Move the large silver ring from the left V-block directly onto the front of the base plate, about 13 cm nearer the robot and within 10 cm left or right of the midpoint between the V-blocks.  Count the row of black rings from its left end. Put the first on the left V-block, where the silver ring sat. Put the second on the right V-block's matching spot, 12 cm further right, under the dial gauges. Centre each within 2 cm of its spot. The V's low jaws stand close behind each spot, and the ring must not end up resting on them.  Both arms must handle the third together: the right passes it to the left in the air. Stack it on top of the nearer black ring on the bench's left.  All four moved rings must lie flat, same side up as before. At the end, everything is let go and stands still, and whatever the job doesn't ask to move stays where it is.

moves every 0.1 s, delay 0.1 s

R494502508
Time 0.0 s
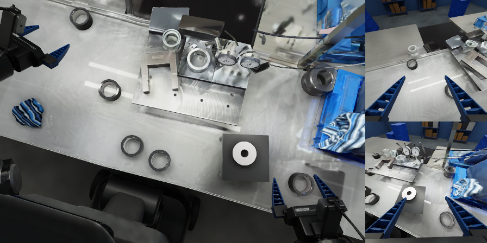C582 R574658240494559580600498509101e529630144 L408660338540558570586503448101e379652235

R488504516
R476505530
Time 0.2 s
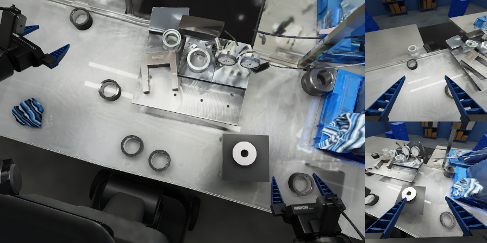C582 R573659242494560580600498508101e529630144 L408660338540558570586503448101e379652235

R470507538e501509509
R463507545e503512514
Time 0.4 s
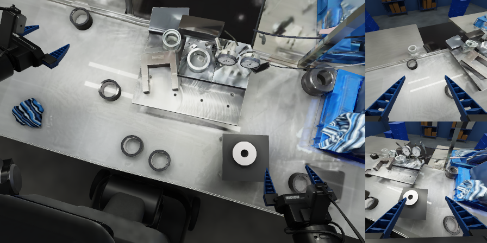C582 R568660248495560580600498507101e528632146 L408660338540558570586503448101e379652235

R461508548500499500500
R459506551500501500495
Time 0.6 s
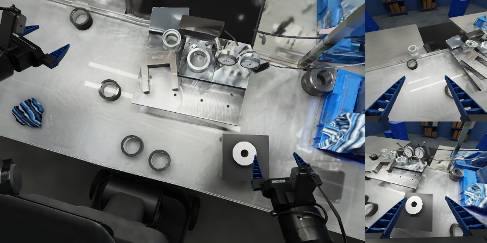C582 R561663257496561579600498507101e529635149 L408660338540558570586503448101e379652235

R459506551499502501495
R457505551498503501495
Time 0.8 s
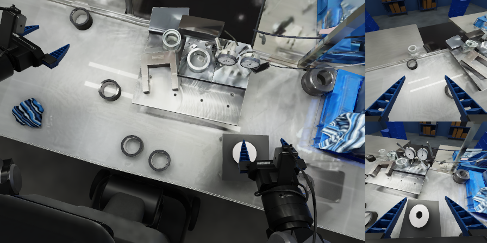C582 R554665267498562579600498504098e529640156 L408660338540558570586503448101e379652235

R458504551497505501500
R456503552498505501500
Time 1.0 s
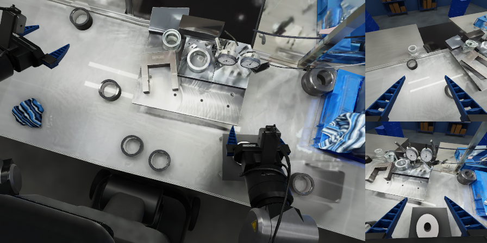C582 R547667276502565576600499499095e528646166 L408660338540558570586503448101e379652235

R457504553498505501500e497518559
R456506552497505502500e499511560
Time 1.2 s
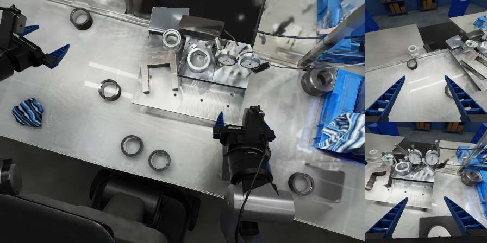C582 R539669286506567574600499493095e526651178 L408660338540558570586503448101e379652235

R458507551496504501500
R457507551497505501500
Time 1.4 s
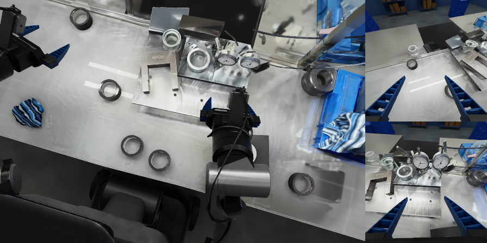C582 R532671296509569572599499488095e525653190 L408660338540558570586503448101e379652235

R458508551497506501500
R461510545496505501500e539477560
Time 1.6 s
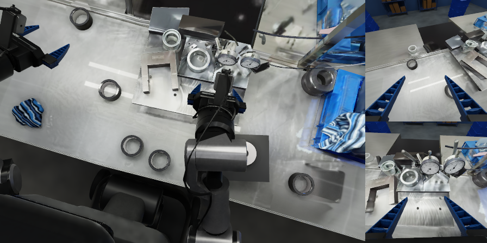C582 R523673306512571569598501482095e523653202 L408660338540558570586503448101e379652235

R473509540496503497500
R480507530498501498500
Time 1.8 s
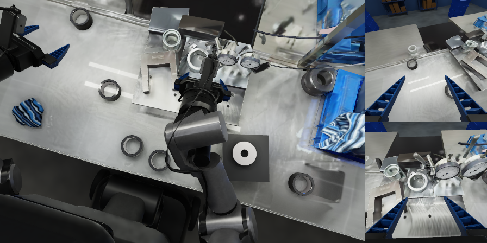C582 R516676315514574566597501477095e529649214 L408660338540558570586503448101e379652235

R485505520499501499500e503487527
R493503509e505491514
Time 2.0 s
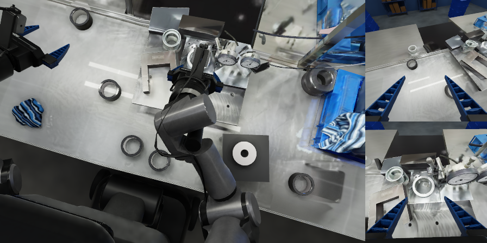C582 R512678320516575565597501476095e530646221 L408660338540558570586503448101e379652235

R498499504
hold
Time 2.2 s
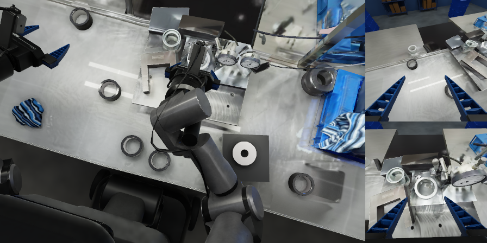C582 R511678321516575564597500475095e530645224 L408660338540558570586503448101e379652235

hold
hold
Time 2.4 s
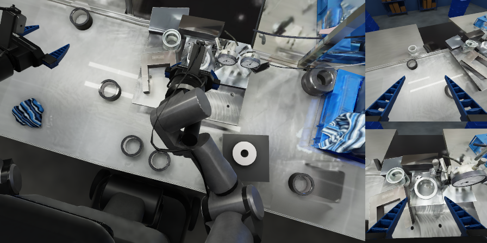C582 R511678322516575564597500475095e530644224 L408660338540558570586503448101e379652235

R502505508
R504510515
R505514519e508489513
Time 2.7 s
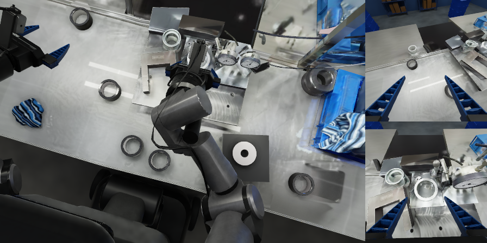C582 R512680324516575565597500476095e531644225 L408660338540558570586503448101e379652235

R505514520e510487515
R507511516
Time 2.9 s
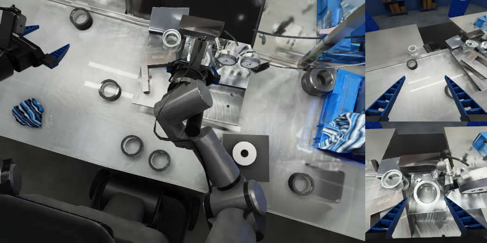C582 R512683328516575564597501475095e532642227 L408660338540558570586503448101e379652235

R504509512
R501506506500500500460
